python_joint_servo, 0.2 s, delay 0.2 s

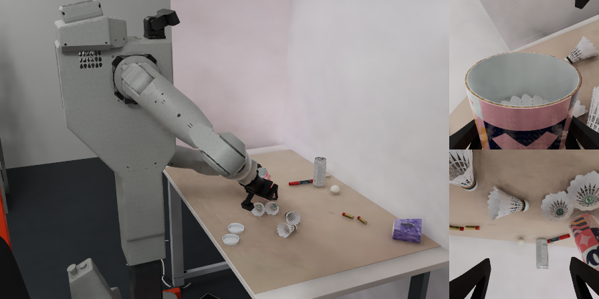R joints -45 -72 89 119 104 11 29, 463 -229 145, 65 28 -71, -41 91 -1, 73. L joints 4 16 -24 -80 -9 -30 39, 543 -35 110, 37 -93 -5, -82 -30 -48, 68. Camera -334 -1689 941, 36 87 -34, 92 -39 0
right.servo_j([-0.777, -1.259, 1.553, 2.084, 1.820, 0.193, 0.500])
right.gripper.move(0.073)
left.servo_j([0.071, 0.273, -0.422, -1.395, -0.150, -0.523, 0.673])
left.gripper.move(0.068)

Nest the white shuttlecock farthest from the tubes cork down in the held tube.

right.servo_j([-0.802, -1.335, 1.541, 2.071, 1.715, 0.311, 0.450])
right.gripper.move(0.074)
left.gripper.move(0.061)
